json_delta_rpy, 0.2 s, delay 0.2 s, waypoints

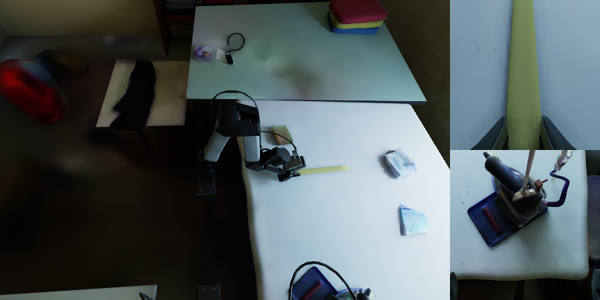R 274 -306 319, 49 2 -87, 2 -100 -1, 98. L 394 242 13, 84 2 -54, 3 -100 1, 25. Camera 55 -208 967, 3 52 -85, 100 -6 0

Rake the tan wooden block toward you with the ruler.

{"right": {"position": {"x": -0.1, "y": 0.0, "z": 0.0}}, "left": {"position": {"x": -2.3, "y": 2.8, "z": -3.9}, "rotation": {"roll": 0.5, "pitch": 1.2, "yaw": 0.5}, "grip": 0.00}}
